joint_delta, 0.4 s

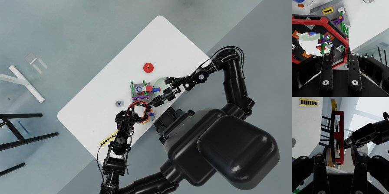R joints 67 -35 -11 108 -38 -4 19, 292 51 277, 22 96 -18, -22 23 95, 44. L joints -70 63 -19 -118 92 -46 -1, 350 150 274, 39 -48 -78, 82 57 6, 28. Camera 274 85 1173, 8 -6 -99, -69 -73 -1

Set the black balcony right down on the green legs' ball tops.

R500527505486505492491496 L500500500500500500500472
